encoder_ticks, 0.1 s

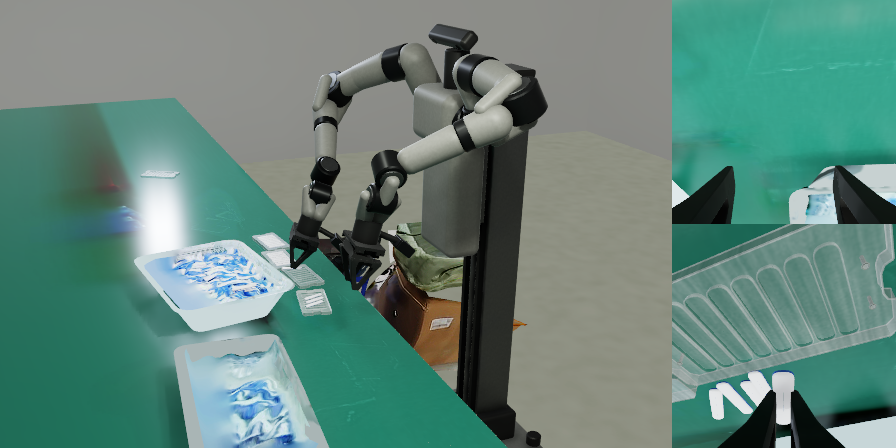R joints -59 47 -93 -113 -60 8 -58, 374 -91 46, 35 -7 -93, 25 97 2, 7. L joints -70 78 -80 -112 -73 -44 -26, 357 294 160, 26 -1 -97, 7 100 1, 47. Camera 885 1717 839, -31 -89 -34, -95 33 0
1371,2583,986,764,1368,2135,1390,7,1250,2939,1134,777,1216,1550,1757,47

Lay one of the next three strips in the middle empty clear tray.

1376,2590,972,741,1370,2175,1367,2,1249,2942,1134,778,1216,1550,1757,48
